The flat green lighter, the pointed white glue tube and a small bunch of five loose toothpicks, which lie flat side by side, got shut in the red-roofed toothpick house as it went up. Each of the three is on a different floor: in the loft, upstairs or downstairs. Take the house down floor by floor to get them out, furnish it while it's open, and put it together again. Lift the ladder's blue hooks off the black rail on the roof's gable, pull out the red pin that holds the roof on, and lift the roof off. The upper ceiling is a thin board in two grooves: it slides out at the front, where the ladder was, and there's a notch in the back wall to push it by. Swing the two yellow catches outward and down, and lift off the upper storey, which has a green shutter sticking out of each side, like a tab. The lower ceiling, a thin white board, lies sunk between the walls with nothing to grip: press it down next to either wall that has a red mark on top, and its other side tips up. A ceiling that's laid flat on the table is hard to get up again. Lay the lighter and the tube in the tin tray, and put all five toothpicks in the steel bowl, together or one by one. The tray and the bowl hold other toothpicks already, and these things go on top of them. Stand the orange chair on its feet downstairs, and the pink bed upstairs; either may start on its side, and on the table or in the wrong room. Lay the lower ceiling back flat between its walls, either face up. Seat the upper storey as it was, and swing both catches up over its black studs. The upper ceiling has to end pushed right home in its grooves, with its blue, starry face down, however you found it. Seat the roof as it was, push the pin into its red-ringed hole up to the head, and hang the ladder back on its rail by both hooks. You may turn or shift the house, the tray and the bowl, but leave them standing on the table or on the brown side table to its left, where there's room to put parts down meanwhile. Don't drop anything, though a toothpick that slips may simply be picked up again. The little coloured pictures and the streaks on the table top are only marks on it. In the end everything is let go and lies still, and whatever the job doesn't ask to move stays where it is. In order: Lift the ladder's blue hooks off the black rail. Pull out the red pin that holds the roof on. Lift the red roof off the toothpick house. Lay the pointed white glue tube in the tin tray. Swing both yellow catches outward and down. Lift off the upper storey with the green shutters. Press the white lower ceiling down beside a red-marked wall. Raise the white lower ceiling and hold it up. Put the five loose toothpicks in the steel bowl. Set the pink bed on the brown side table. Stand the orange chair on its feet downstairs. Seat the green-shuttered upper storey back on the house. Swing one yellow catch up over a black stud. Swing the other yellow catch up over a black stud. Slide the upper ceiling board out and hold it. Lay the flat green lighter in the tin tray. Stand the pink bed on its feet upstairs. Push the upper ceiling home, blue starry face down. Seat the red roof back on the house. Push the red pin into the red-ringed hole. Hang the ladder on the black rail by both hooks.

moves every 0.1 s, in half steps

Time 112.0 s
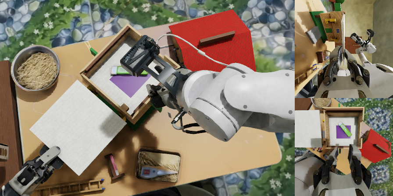C576 R502686305457581540567498575030e608634276 L451701273565500576500400499005e379633198

L494500497
hold
hold
hold
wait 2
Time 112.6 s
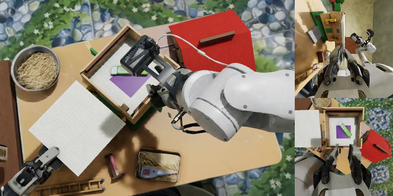C576 R502685305457581540567498575030e607633276 L450701273565499576500400499005e378633197

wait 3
R488514513495482489500 L459490521500492500495
R477526525491464479500 L420480542500484500495
R475530539491460475505 L400474553502482502495
R474528543491460475505 L402472554502482500495
